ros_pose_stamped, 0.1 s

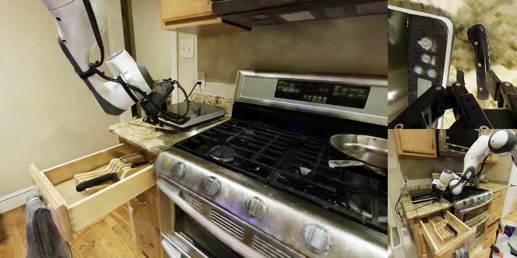R 732 17 57, 58 -14 -80, -78 19 -60, 34. Camera 33 -414 320, 87 35 -34, 38 -93 2
pose: {position: {x: 0.7317, y: 0.0169, z: 0.0566}, orientation: {x: -0.586, y: 0.747, z: -0.245, w: 0.195}}
gripper: {position: 0.0340}

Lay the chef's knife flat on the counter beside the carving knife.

pose: {position: {x: 0.6928, y: 0.0248, z: 0.0861}, orientation: {x: -0.499, y: 0.825, z: -0.212, w: 0.160}}
gripper: {position: 0.0425}
